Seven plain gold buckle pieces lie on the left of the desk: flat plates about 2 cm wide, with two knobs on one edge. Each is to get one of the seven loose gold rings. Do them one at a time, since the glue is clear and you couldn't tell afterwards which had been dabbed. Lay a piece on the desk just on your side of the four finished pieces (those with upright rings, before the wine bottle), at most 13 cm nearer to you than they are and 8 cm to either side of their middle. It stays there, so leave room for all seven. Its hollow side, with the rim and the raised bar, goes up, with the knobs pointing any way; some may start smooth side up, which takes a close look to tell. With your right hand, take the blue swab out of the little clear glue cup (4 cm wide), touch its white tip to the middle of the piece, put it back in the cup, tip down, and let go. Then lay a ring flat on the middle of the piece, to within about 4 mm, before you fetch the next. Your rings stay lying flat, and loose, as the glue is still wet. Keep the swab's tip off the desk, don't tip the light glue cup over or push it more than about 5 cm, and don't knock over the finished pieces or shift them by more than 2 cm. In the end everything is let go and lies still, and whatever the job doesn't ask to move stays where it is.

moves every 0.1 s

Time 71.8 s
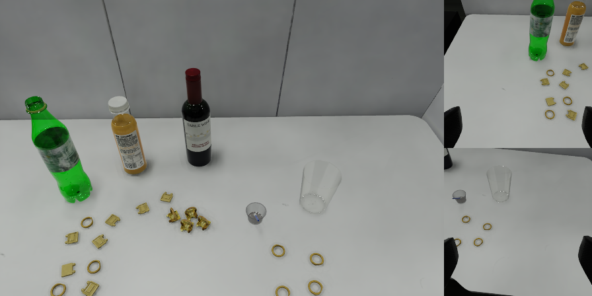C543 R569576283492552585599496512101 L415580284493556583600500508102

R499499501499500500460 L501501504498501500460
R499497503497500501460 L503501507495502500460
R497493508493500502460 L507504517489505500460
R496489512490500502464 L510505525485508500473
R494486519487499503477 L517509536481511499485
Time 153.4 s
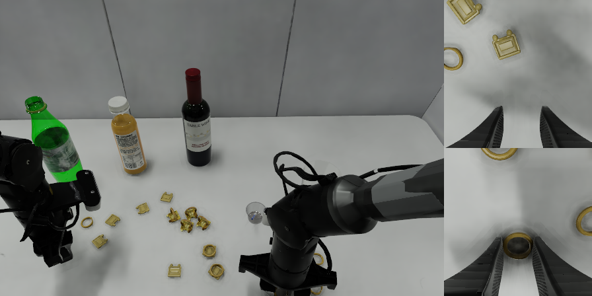C543 R527638308501600499598499479024 L433630323499600498548499412030

R479471505499499500500
R458472510499500500500
R442476513500500500500
R430485514
R425492513499503499500
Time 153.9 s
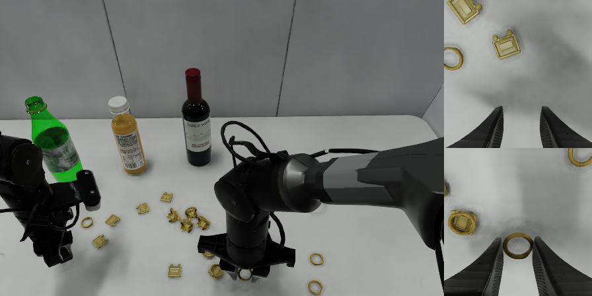C543 R509632314502600498598498481024 L433630323499600498548499412030

R424495513500505500500
R425495512501506501500
R436496510501506502500
R445496508501506503500
R466499502500504502500
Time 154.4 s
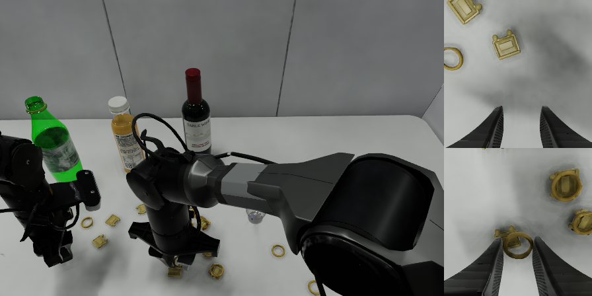C543 R482633319500600500597500475024 L433630323499600498548499412030

R482502498499503500500
R494504496
R498503496
R498499497
R497497497
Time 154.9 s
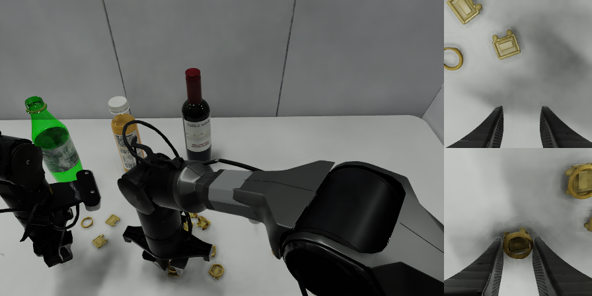C543 R481636319502600498596498473024 L433630323499600498548499412030

R497497497
R497496497
R496496497
R497496498
R497496499
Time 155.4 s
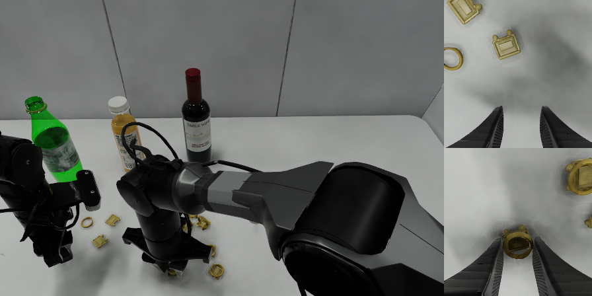C543 R481636318502600498596497473024 L433630323499600498548499412030

R498496500
R498496501
R498497501
R499497501
R498497501
R499498501
hold
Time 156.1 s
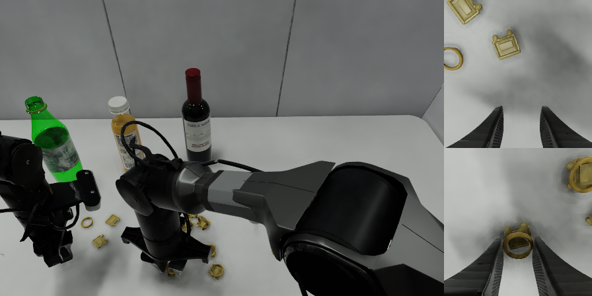C543 R480635318502600498596498473024 L433630323499600498548499412030

hold
R500503501
R501506500
R501508500
R502510499
R503510498
R504509498
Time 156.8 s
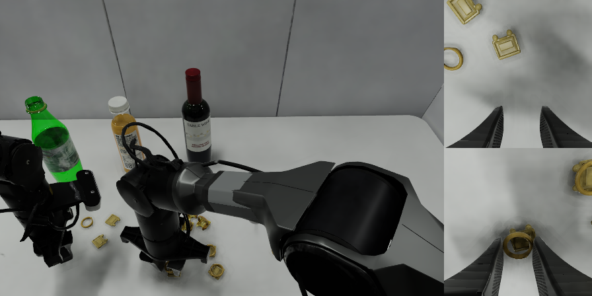C543 R480636318500600499596500473024 L433630323499600498548499412030

R504508497
R505508497
R505508497
R505508497
R504507498
R502505499
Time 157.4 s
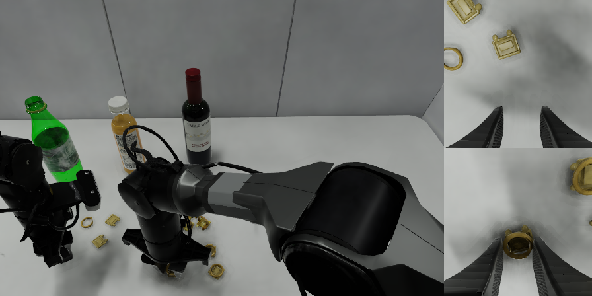C543 R480637318501600499596499473024 L433630323499600498548499412030

R502504499
R501502500
hold
hold
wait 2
R500499501500500500514 L500500500500500500511
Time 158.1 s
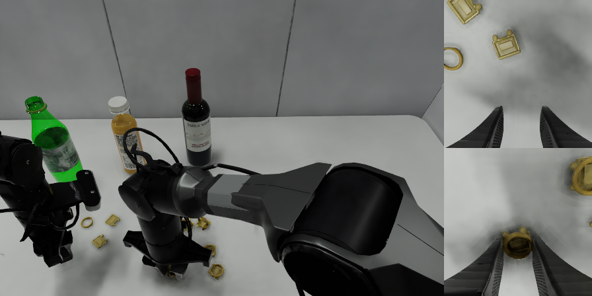C543 R481638318501600498596498473026 L433630323499600498548499412033

R500499500500500500508 L500500500500500500511
R500492500 L500500500500500500506
R499486500
R507474505
R515462511
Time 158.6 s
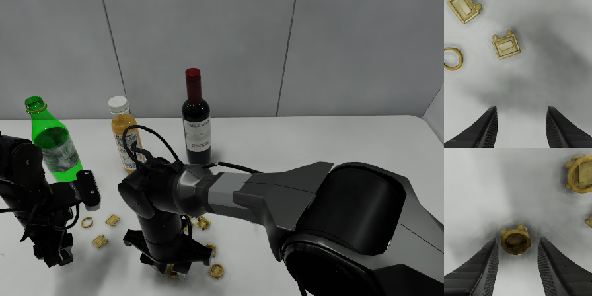C543 R482635318502600498596498473032 L433630323499600498548499412040

R531459521
R546463530501499501500
R561477535 L507500506
R568488537499498499500 L513500513500501499500
R567494537 L526500526499502500500
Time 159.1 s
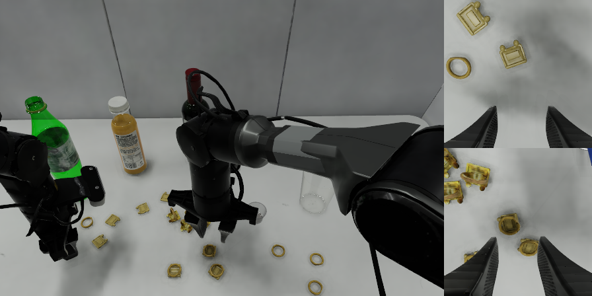C543 R502625330501600497596498472032 L435629327500600499547500412040

R562495536 L536500534497502500500
R548494528502499500500 L545501542
R536494522 L549501545
R520494513 L547504542499498501500
R509495507 L544507538500497500500
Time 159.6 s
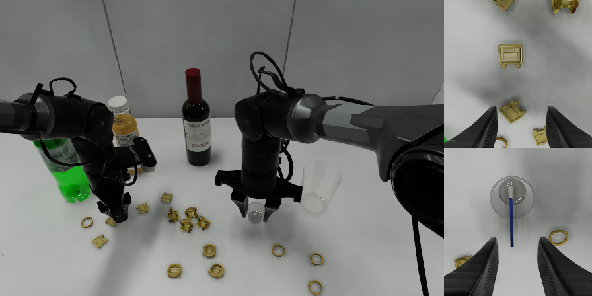C543 R518625339501600496596498471032 L454631346500600499546499411040

R504495503 L531508526
R502495502 L521508516
R502495502 L510505506
R501495502 L505503500
R501495502 L502501498
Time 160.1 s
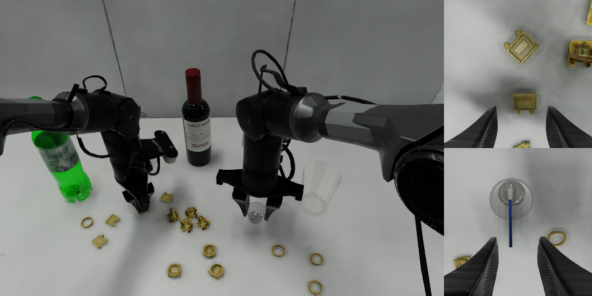C543 R518624339501600497596499472032 L460633352500600499547499412040

R501497501 L502500497
L501500497
L501500497
L501500498
hold
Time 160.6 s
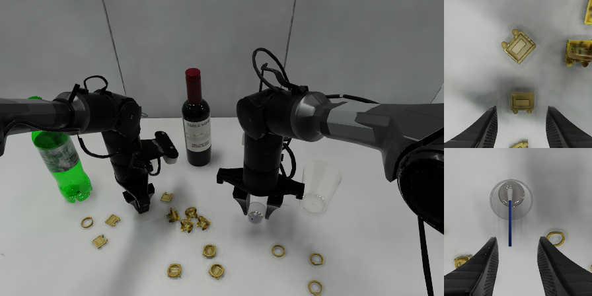C543 R518624339501600498596499473032 L460633352500600498547499412040

hold
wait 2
L500503500
L500506500
L500511500
L500515501
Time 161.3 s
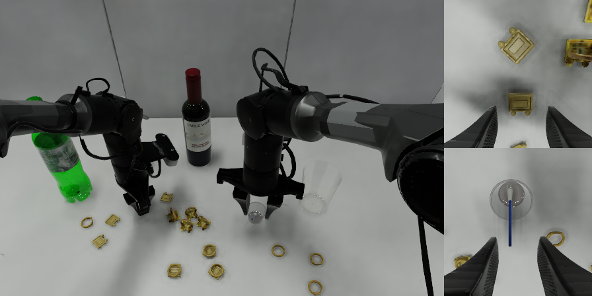C543 R518624339501600498596499473032 L460635351499600497547498412040

L500515500
L500514500
L499510500
L499506500
L499504500
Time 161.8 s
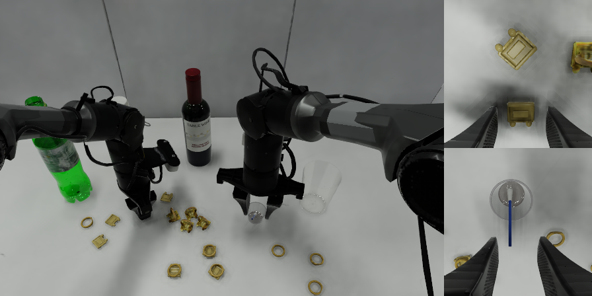C543 R518624339501600498596499473032 L461638351499600497547498412040

L499503500
L499503500
L499503500
L499502500
hold
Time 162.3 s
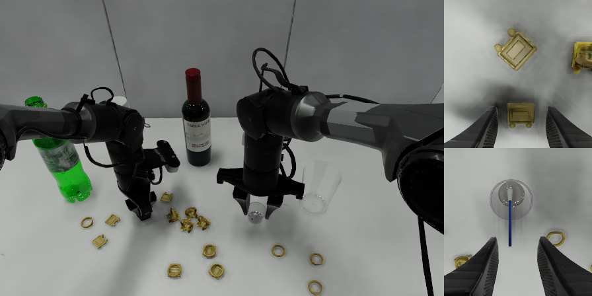C543 R518624339501600498596499473032 L460639351499600497547498412040

hold
hold
L499501500500500500476
L499501500500500500476
L499501500500500500487
L499501499
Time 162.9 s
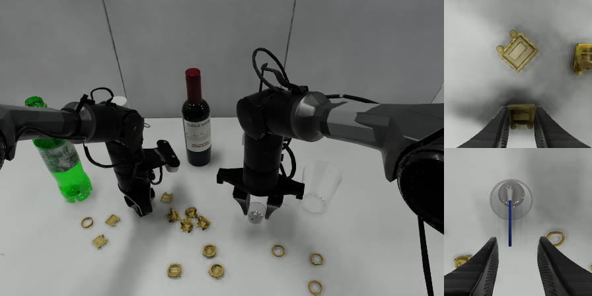C543 R518624339501600498596499473032 L461639351500600498547499412021

L500496498
L500490498
L499483488498502501507
L498477479497504502500
L498479463495508503500
L500484451493511503500
L506490442493515503500
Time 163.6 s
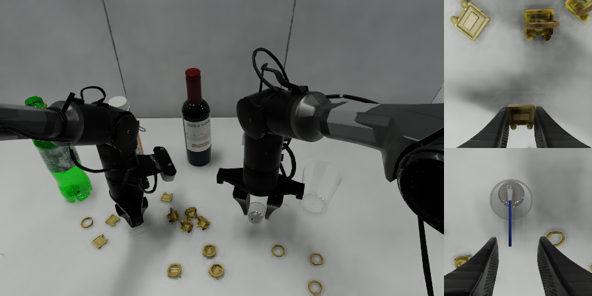C543 R518624339501600498596499473032 L459634339497600493541495409021

L510493439494519503500
L523494445497523502500
L534494454500526500500
L548495468503527497500
L557495477505527495500
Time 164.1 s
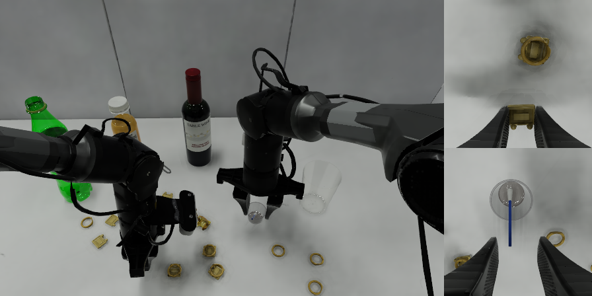C543 R518624339501600498596499473032 L470633318492599490510491401021

L559495486506524494500
L559496492507522493500
L547500498506516494500
L536505500505511495500
L522510502503506497500
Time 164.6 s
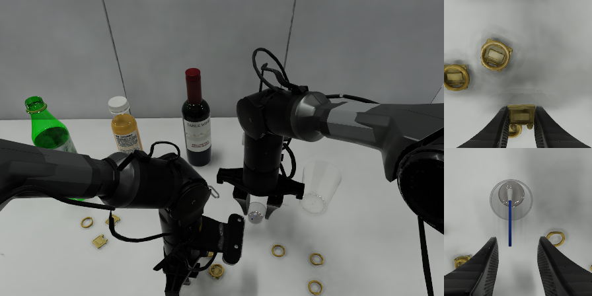C543 R518624339501600498596499473032 L487634314497600497486496401021

L513513503502503498500
L508511504502502498500
L506509504
L505504503
L503502501
